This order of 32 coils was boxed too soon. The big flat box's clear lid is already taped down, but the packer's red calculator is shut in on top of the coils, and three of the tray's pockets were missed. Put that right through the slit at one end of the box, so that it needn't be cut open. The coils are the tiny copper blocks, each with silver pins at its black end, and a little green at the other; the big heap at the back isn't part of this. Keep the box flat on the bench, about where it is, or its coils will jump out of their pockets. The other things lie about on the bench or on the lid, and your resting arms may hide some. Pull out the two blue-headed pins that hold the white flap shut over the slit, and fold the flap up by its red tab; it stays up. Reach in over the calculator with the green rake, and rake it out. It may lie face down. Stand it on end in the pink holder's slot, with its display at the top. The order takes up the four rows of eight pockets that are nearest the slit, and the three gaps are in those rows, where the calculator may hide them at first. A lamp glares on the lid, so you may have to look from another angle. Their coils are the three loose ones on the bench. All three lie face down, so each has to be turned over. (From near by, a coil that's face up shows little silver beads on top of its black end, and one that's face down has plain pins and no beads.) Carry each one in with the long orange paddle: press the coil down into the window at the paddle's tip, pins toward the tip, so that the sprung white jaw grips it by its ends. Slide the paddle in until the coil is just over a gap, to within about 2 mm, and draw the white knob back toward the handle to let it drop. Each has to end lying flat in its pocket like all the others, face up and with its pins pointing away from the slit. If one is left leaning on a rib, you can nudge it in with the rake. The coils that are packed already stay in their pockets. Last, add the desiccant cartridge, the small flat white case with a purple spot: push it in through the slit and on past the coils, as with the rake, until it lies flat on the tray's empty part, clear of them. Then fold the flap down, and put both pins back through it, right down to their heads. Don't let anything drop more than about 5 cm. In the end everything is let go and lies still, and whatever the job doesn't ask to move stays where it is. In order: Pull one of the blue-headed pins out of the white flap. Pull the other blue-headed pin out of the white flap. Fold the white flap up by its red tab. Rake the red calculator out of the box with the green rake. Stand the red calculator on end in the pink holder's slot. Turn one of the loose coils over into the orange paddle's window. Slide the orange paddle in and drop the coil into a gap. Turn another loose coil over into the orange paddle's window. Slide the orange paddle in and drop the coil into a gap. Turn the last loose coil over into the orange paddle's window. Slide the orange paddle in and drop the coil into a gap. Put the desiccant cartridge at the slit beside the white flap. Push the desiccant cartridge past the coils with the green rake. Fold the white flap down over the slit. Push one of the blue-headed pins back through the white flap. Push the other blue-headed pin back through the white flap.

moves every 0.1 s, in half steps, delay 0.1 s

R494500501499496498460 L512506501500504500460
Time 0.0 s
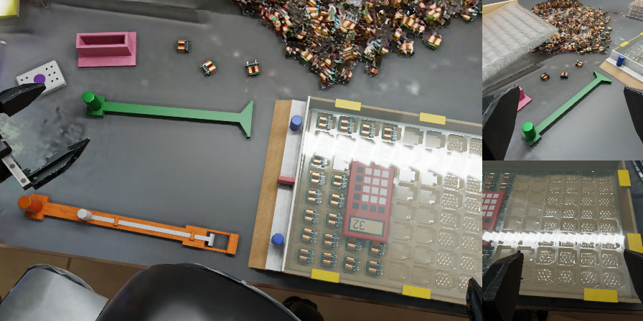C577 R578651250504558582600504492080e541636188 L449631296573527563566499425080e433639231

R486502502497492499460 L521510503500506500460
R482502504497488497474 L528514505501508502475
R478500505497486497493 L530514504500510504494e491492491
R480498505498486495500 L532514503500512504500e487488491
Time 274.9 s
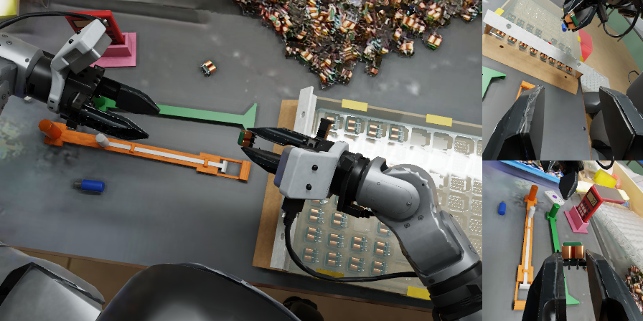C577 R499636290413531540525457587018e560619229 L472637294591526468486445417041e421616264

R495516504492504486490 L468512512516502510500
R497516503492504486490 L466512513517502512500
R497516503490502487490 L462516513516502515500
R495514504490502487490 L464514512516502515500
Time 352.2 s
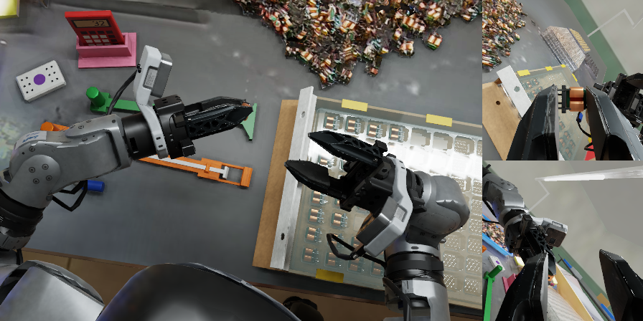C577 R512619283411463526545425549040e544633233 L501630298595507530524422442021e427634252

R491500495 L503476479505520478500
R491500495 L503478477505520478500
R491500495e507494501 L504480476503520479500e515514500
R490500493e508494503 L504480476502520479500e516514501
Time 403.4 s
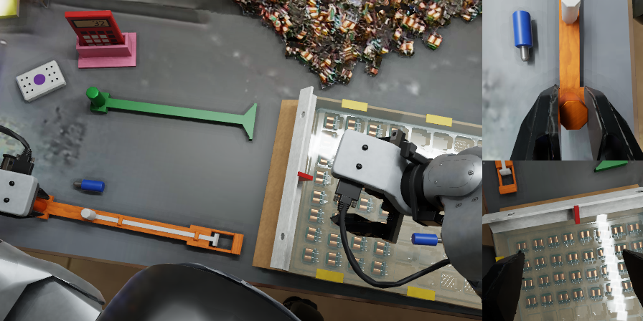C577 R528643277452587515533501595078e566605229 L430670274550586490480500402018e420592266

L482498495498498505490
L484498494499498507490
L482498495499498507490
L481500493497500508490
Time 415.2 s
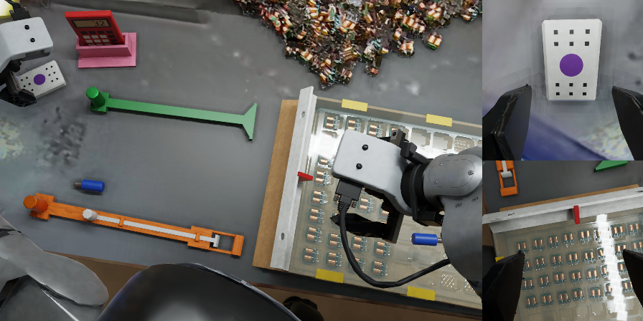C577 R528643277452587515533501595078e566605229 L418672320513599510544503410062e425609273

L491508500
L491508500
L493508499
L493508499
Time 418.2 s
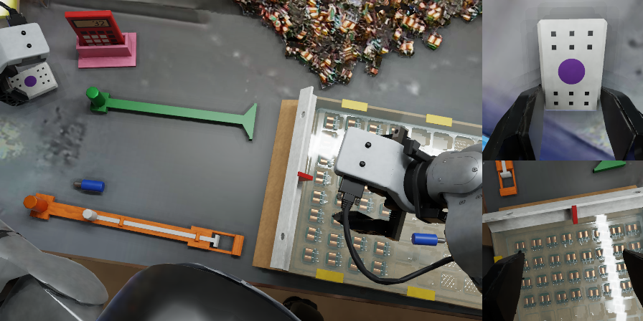C577 R529642278452586515532501595078e566605229 L416671318511599509544503410042e424608272

R524502513 L513478490503510488490
R527500516499496498500 L514482483505518482490
R528500518 L516484482505522478490
R528502518 L521482484507524477490
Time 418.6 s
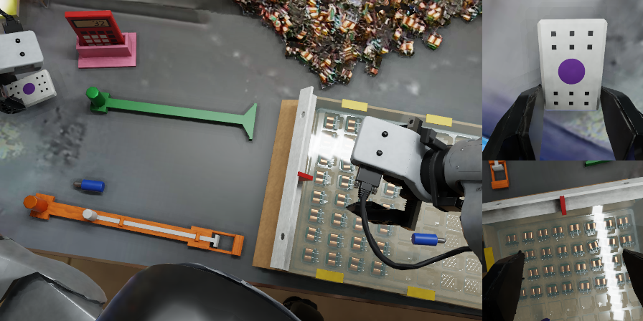C577 R533642281452586515531501595078e565604230 L417669314518598507537500407042e421604269

R528502518500496500500 L522482486507524477490
R528502518e498484510 L515484480506522480490
R528502518499496498500e497480512 L517482484508522479490
R526502514 L517482484506524480490
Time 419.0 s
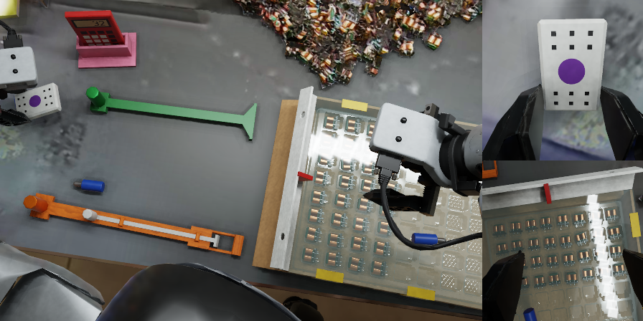C577 R538642285452587514529501596078e565603232 L421668309532595505523497403042e420603267

R526504514498498501500 L515484484506522480490
R515502509 L516486482506522480490
R508500503 L518488481504522480490
L520488482504522480490
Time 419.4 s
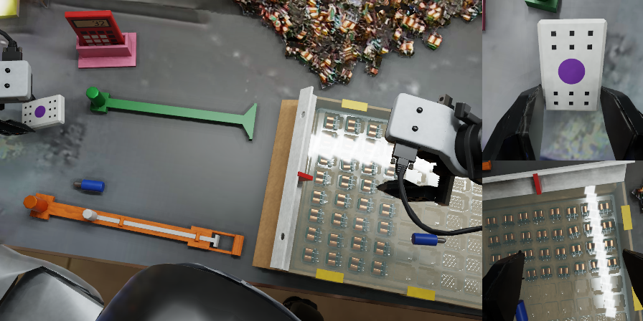C577 R542643287451586513529501596078e564602234 L425666305544590501508497400042e419605266

L512490488503514488490
Re501482502 L514490492505510491490
Re503480501 L518492492505508491490
L525490488504510489490
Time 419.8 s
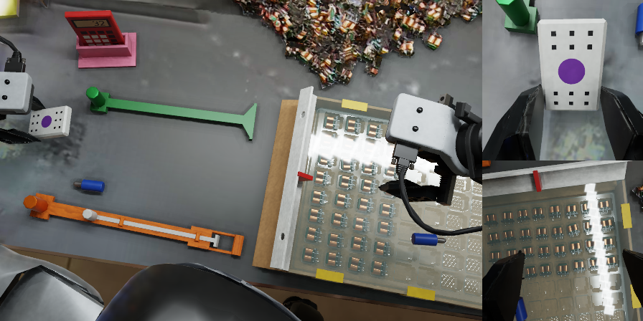C577 R542642287453587513528501596078e564601234 L428666302551586496497497400042e419606265

R499504498 L527490492504510489490
L530490493505508491490
L531492497503506492490
L533494496501506493490
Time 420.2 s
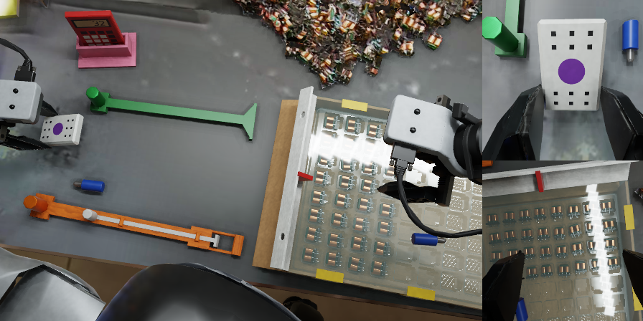C577 R542643286452587512527502596078e564599234 L433665299556583494491499400042e418605264

L534494498501504493490
L531496497502504495490
Re500486500 L528498494
Re500484500 L529498496500502496490
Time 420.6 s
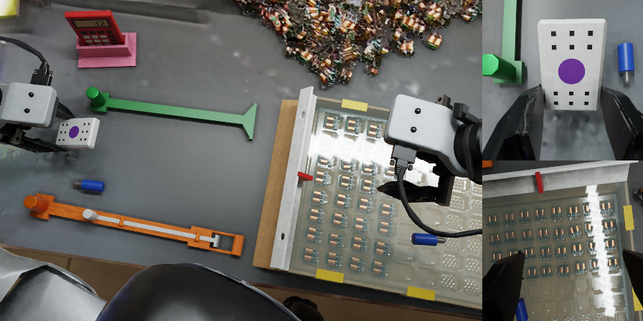C577 R542643287452587512527501596078e564599234 L439664299558581492486500401042e418602265

L529498496500502496490
R498506496 L531498497500502496490
L531498497501504497490
L531502495501504497490e498500496
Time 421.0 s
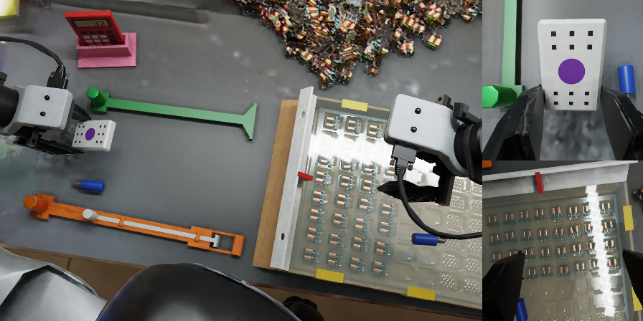C577 R542643287452587512527501596078e564597234 L445664298561579491484502401042e418601265

L530502493501504497490e498504495
L531498501
L534498502
L534500502
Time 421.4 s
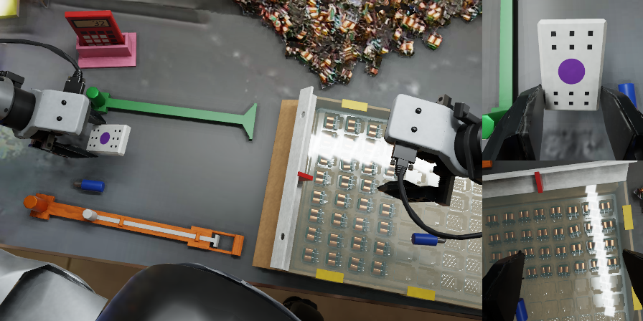C577 R542643287452587512527501596078e564597234 L450665297561578490482502402042e418600265

L534498502
L534500502
Re500488500 L522500501
Re499488503 L523502498
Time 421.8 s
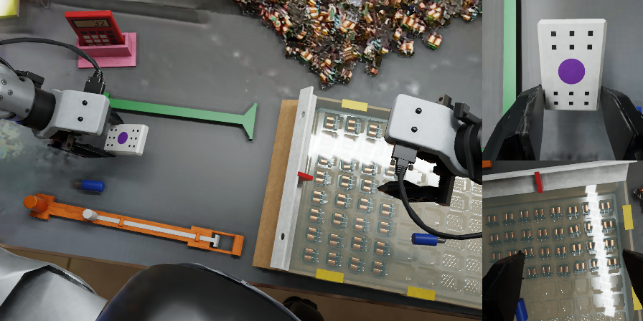C577 R542643287452587512528501596078e564597234 L456665297561578491482503402042e419600265

L526502499
L533502500
L533502500
L531504497
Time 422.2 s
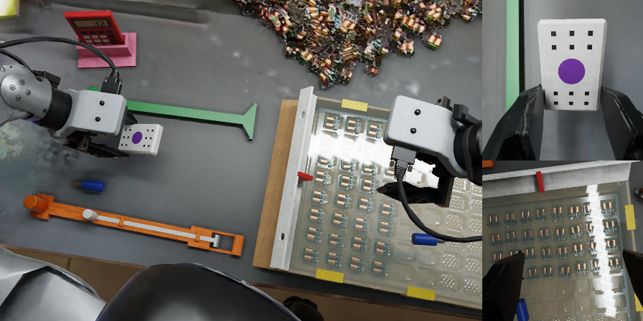C577 R542643286452587512527502596078e564596234 L461665297561579491482503402042e419600266

L531504497
L531504497
L534504498
L533504496
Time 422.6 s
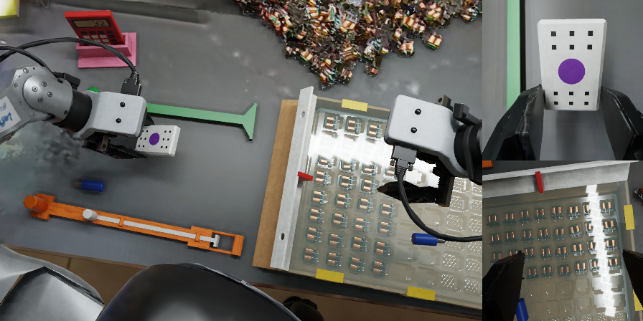C577 R542643286452587512527502596078e564596234 L467665297561579491482503402042e419602266

L527504497
L527504497
L530502498499500503490
L533502496
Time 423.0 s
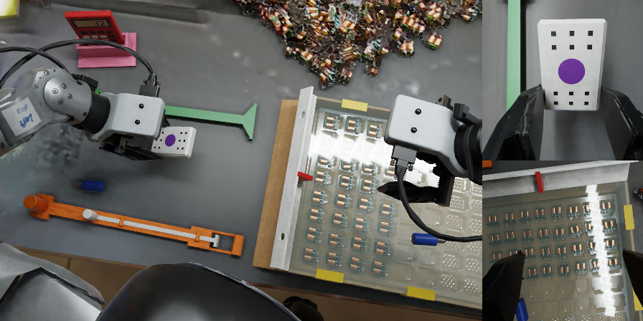C577 R542643286452587512527502596078e564596234 L472666297561579491482503402042e420605267

L531504495500500504490
L530506493501500506490
Re499490503 L532504492501500508490
Re499488503 L533504491500500509490
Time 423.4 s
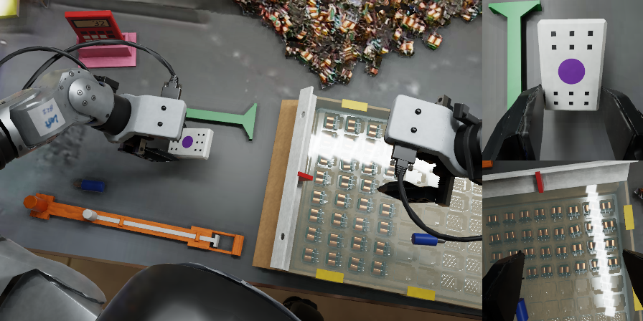C577 R542643287452587512527501596078e564596234 L478666296559580491482503402042e422608269

L525504493501500508490
R501504497 L524506494501500508490
L525506493501500508490
L533504491501500508490
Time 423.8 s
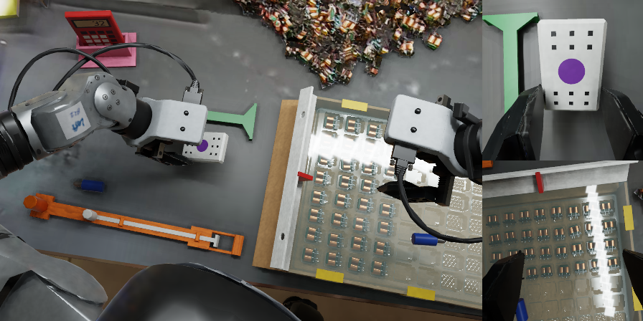C577 R542643286452587512527501596078e564594234 L483667295555583492482502402042e424611271

L521504493501500508490
L521504493501500508490
L524502494501502508490
L528502494501502506490
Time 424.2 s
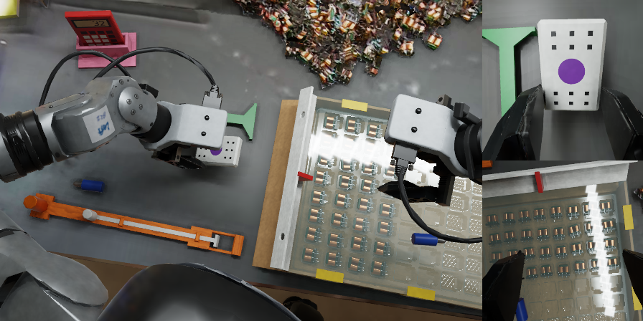C577 R542643287452587512527502596078e564594234 L487668294552585492482502402042e427614274

L522504495501500508490
L519502494502500505490
L520500495502502505490
L518500496502502505490
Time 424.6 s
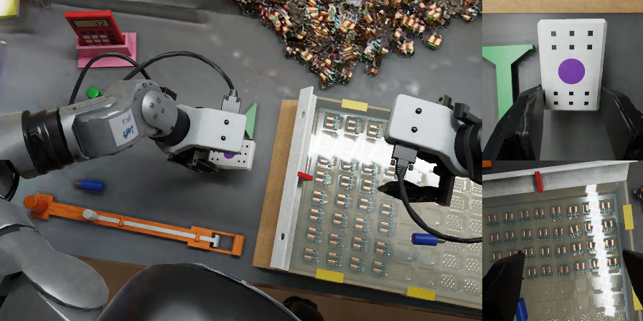C577 R542643287452587512527502596078e564594234 L491669293548587493482501402042e431617276

L518500496
L515500495502500504490
L517498499503502503490
L515496500
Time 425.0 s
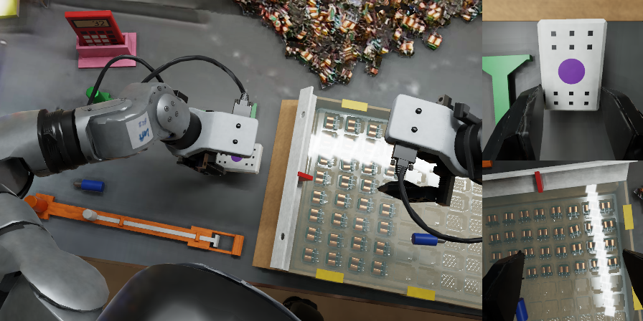C577 R542643287452587512527502596078e564594234 L494669292545589493482501402042e434618278

L513498499
L514498498503500501490
L517496499503502501490
L517496499503502503490
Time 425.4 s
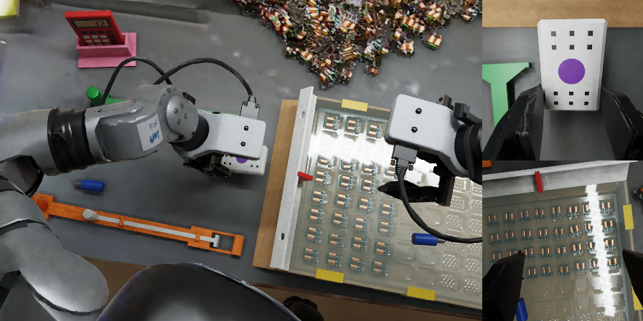C577 R542643287452587512527502596078e564594234 L495670292544590493482501402042e436619279

L515496500
L514498498
L515498500503502501490
L515496500503502503490
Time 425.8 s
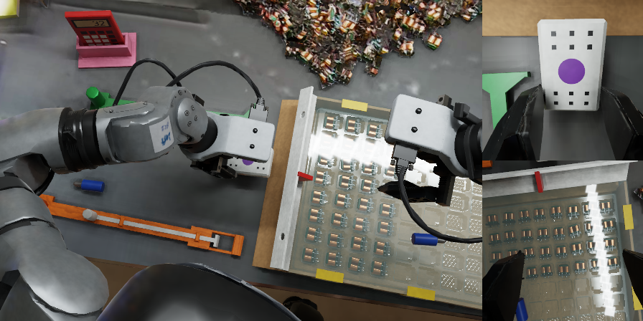C577 R542643287452587512527502596078e564594234 L497670291542590493482501402042e439620280

L514496502
L512498501
L510496502
L506496504
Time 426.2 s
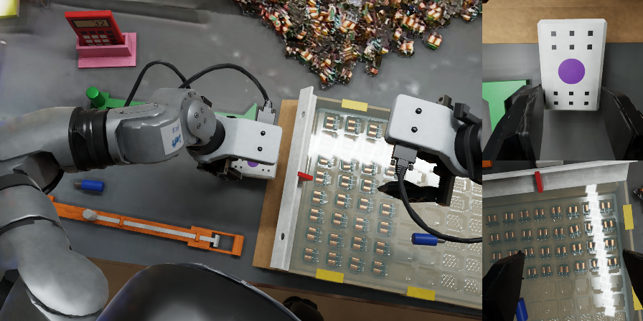C577 R542643287452587512527502596078e564594234 L499670291541591493481501402042e441621281

L506494504
L506494504
L506494504
L506494504
L506494504
L506494504
L506494504
L506494504
L506496504
L505496502
L505496502
L515496500503500503490
L525496497503500507490
L525498497503500507490
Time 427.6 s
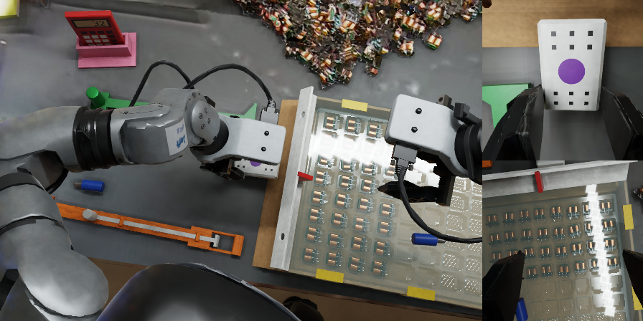C577 R542643287452587512527502596078e564594234 L501670291540591494481501402042e443621282

L518502501502500510490
L516502501504500509490
L518500501503500507490
L513502500503500507490
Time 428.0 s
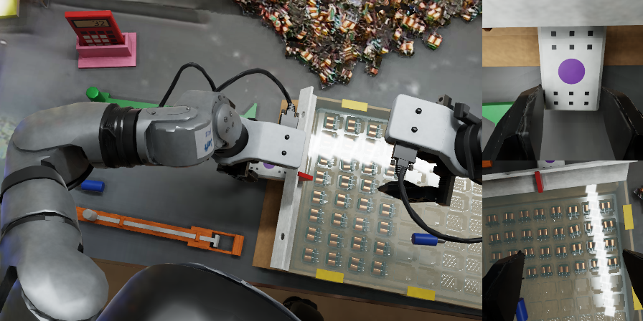C577 R542643287452587512527502596078e564594234 L505670290535593494481501402042e449622284

L513500500
L516498501
L515498500
L516496501503500501490
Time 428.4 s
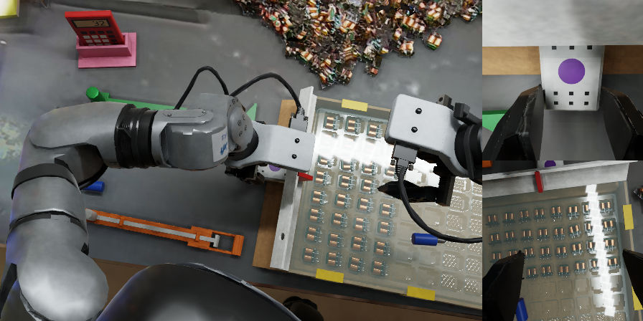C577 R542643287452587512527502596078e564594234 L507671290532594495481501402042e453622285

L514496502
L514496502
L513498500503500501490
L516496501
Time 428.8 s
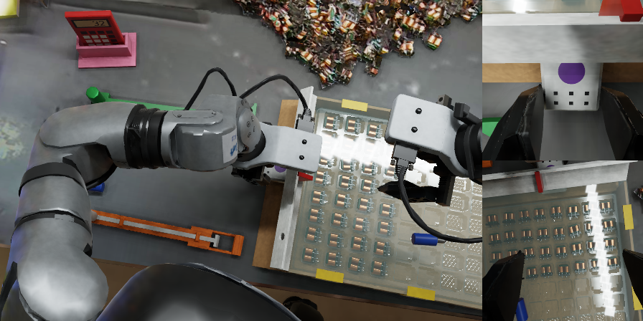C577 R542643287452587512527502596078e564594234 L508671289531595495481501402042e455622285

L516496501503502501490e519488509
L514496502e517486508
L511498495
L510500493498502501490
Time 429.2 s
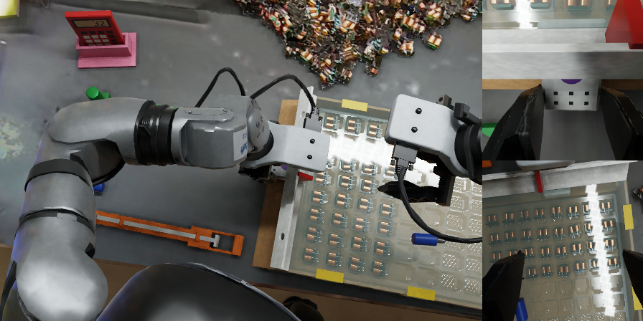C577 R542643287452587512527502596078e564594234 L510671290530595497481503402042e458621286

L515498495
L516498497503502501490
L513500499
L508498499
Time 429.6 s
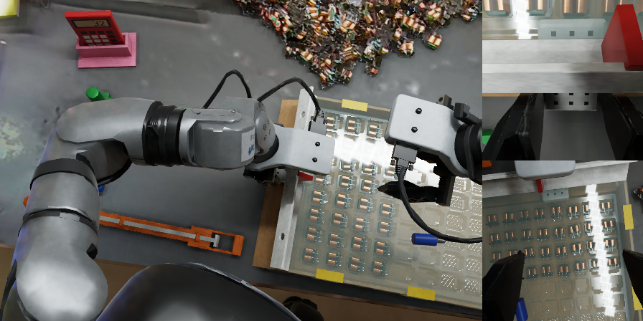C577 R542643287452587512527502596078e564594234 L512671289529596496481502402042e459622286

L504496500
L504494500
L506494499
L506494499
L506494499
L506494499
L506494499
L506496499
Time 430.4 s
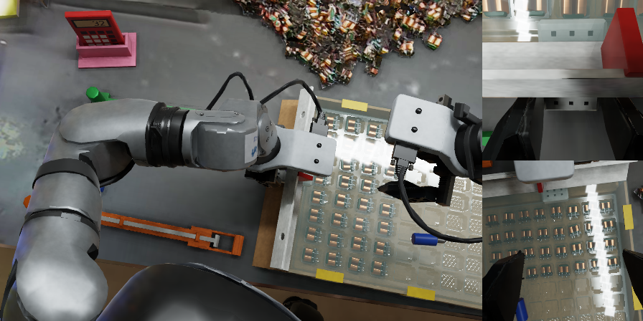C577 R542643287452587512527502596078e564594234 L512671289529596497481502402042e460622286

L505496498
hold
hold
hold
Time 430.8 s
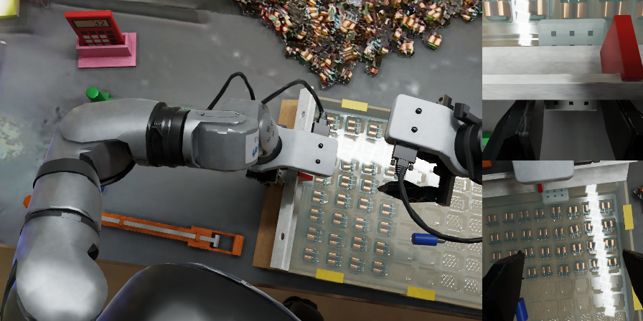C577 R542643287452587512527502596078e564594234 L512671289529596497480503402042e460622286

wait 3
L500502500
L501504502
L500504500500500500515
L498506501498498501515
L497504499498498501510
L497504499
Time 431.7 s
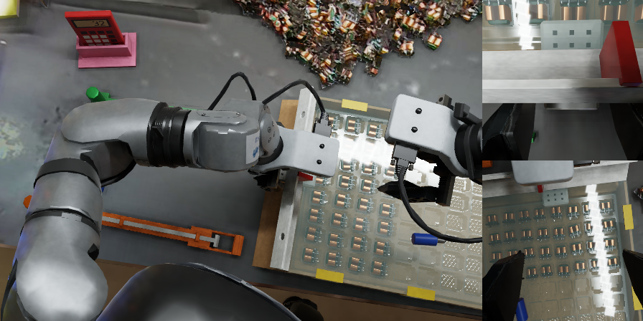C577 R542643287452587512527502596078e564594234 L513671289530595497480503402055e460622286

L497504499
L497504499
L487498501
L477492504
L470486502
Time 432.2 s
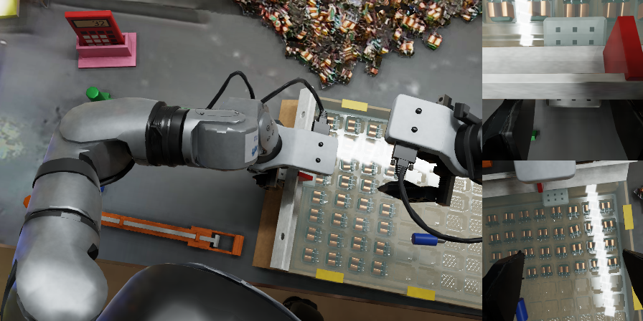C577 R542643287452587512527502596078e564594234 L512670290530595498481504402055e460621286

L469486499
L480492496
L479496498497500499487
L475496503497500497487
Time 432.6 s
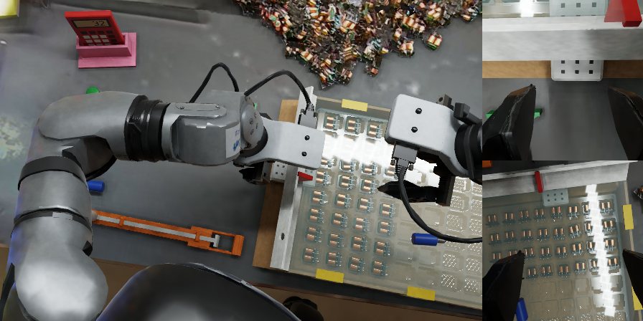C577 R542643287452587512527502596078e564594234 L508668291530595498481504402053e455619287

L469492505496500495493e459478501
L472490506495500494500e461476500
L480494500494500496500
L483496501496500495500
